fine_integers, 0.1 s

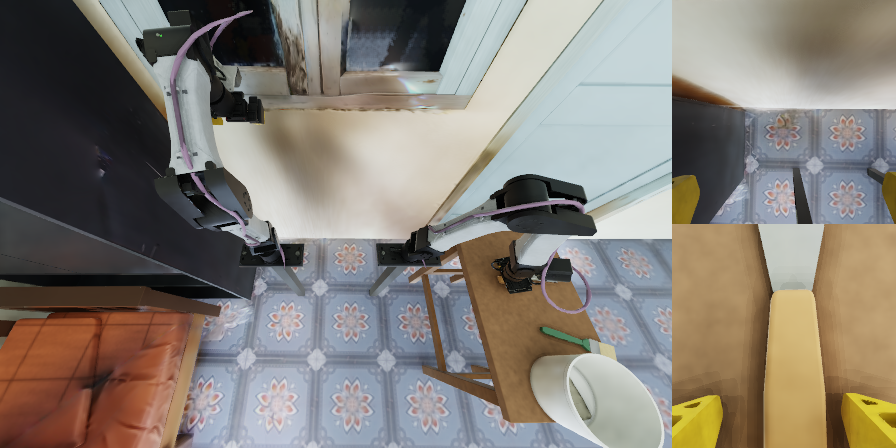R -64 -594 17, 6 -50 -86, -99 -11 -1, 61. L 274 278 370, 47 0 -88, 2 -100 1, 94. Camera -241 24 770, 45 -1 -89, -1 -100 1
-6416,-59363,1654,20331,-18328,5660,6081,27419,27816,37009,30471,322,7625,9439

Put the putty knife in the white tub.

-6621,-59562,1003,20308,-18398,5417,6082,27424,27818,37018,30470,322,7632,9440
